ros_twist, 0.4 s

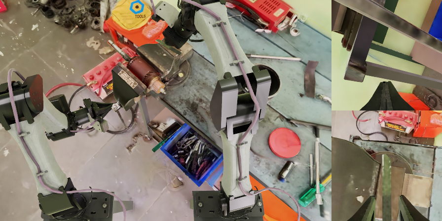R 493 -61 188, 27 37 -89, 80 -60 -1, 24. L 356 170 -32, 46 -86 -23, -48 -3 -88, 0. Camera 9 -47 816, 36 1 -93, -1 -100 -1

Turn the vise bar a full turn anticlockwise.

right_twist: {linear: {x: -0.002, y: -0.001, z: -0.001}, angular: {x: 0.00, y: 0.00, z: 0.00}}
right_gripper: {position: 0.024}
left_twist: {linear: {x: 0.000, y: 0.000, z: 0.000}, angular: {x: 0.00, y: 0.00, z: 0.00}}
left_gripper: {position: 0.000}
